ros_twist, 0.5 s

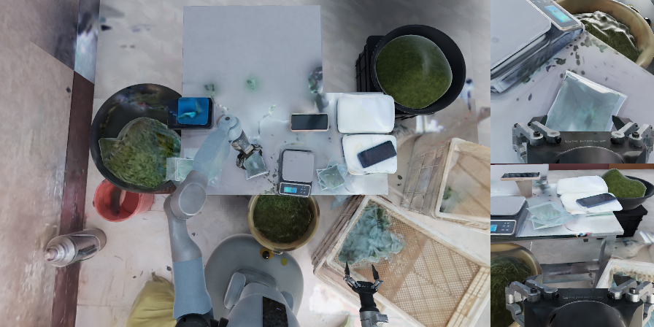R 297 -336 133, 78 20 -59, 26 -97 1, 104. L 549 222 19, -23 -44 -87, -88 47 0, 97. Camera 420 199 1253, 9 5 -99, 35 -94 -1

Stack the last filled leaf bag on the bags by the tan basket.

right_twist: {linear: {x: 0.000, y: 0.000, z: 0.000}, angular: {x: 0.00, y: 0.00, z: 0.00}}
right_gripper: {position: 0.104}
left_twist: {linear: {x: -0.002, y: -0.004, z: -0.002}, angular: {x: -0.01, y: -0.01, z: 0.00}}
left_gripper: {position: 0.077}
